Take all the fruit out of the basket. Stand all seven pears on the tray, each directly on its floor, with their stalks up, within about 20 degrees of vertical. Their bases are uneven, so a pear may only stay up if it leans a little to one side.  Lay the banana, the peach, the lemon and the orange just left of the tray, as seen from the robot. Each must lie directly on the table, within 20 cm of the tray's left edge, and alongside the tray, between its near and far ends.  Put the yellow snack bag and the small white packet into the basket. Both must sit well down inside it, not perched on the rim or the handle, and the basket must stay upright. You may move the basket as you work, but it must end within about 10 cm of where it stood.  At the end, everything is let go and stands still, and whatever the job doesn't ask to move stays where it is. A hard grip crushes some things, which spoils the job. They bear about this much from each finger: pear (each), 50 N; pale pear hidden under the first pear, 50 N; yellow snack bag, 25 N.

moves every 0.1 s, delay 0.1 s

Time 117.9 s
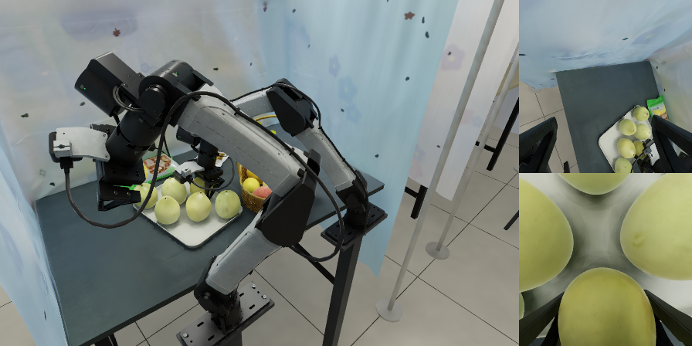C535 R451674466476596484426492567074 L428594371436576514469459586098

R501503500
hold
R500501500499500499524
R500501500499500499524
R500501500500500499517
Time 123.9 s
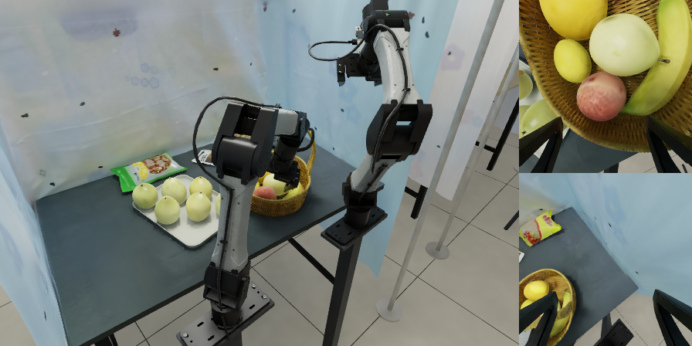C535 R569593489500577564600500499097 L506658454476593527595529487086

R503499497502503500500
R502499498502502500500
R502499499
R502499501
R501499502
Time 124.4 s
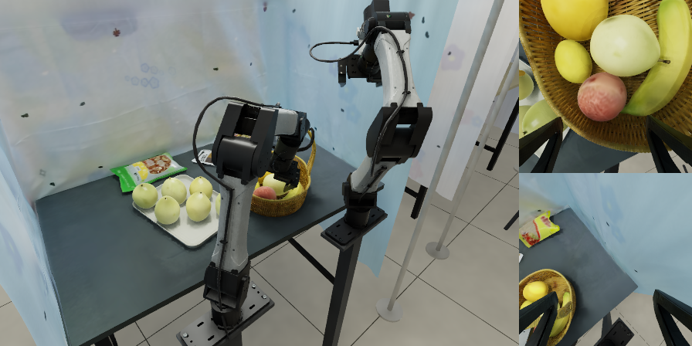C535 R570593487501576565600500497097 L506657454475593527595529487086

R501499503
R501498503
R500498503
R500498502
R500498502
R500498502
R500498502
R500499502
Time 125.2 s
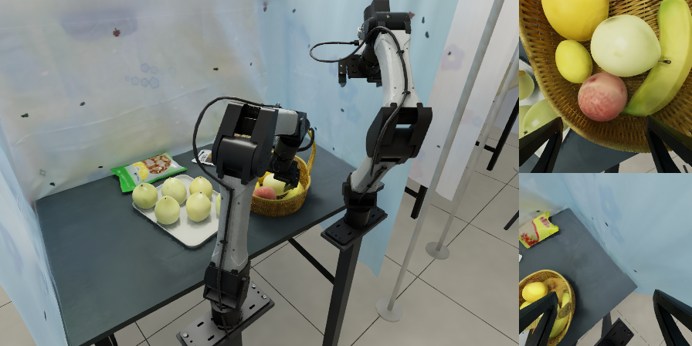C535 R570593487502576565600500496097 L506657454475593527595529487086

hold
hold
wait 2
L499505504502499500500
L497511508504497500500
L496519510504497500500
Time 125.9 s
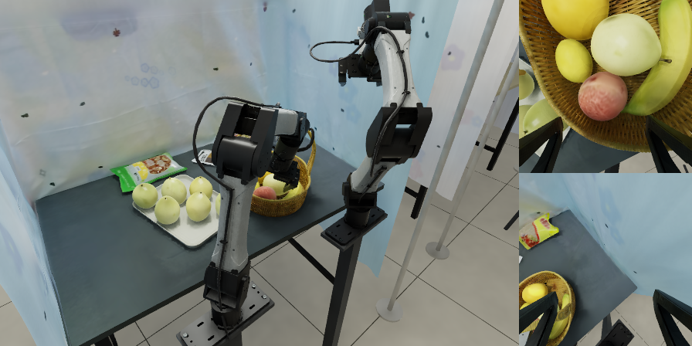C535 R570593488502576566600500496097 L506657454475593527595530487086

L495527509503497500500
L492532507
L490531507501498500500
L491526508
L493523509
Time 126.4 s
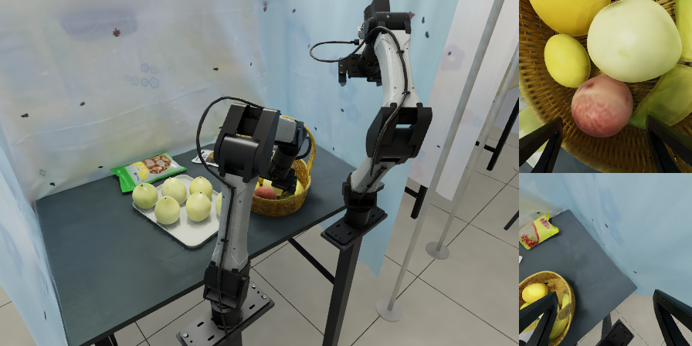C535 R570593488502576566600500496097 L504665455473593526595531489086

L495521507
L495520506501499500500
L495520502
L494520499
L495517497
